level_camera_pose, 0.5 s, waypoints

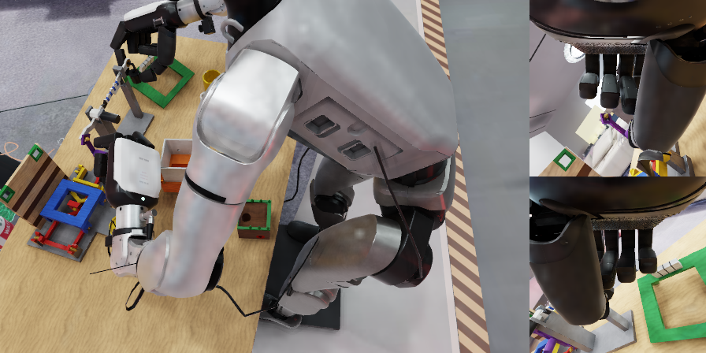R -268 599 580, -28 63 -72, -95 -7 31, 22, tips 6 96 210, -10 163 199, -14 79 131, -32 79 122, -51 87 115. L -288 616 387, -50 74 44, -34 30 -89, 28, tips -57 -96 195, -70 -170 185, -50 -79 119, -66 -78 108, -83 -83 96. Camera 879, 0 87 49, 100 0 0
R433650395472563428405493531022t500500500i500500500m500500500r500500500l500500500 L428654347450574544466530411028t500500500i500500500m500500500r500500500l500500500

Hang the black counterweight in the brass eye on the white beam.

R432650395473563427405493530000 L428654347450574544466530411034t500499500
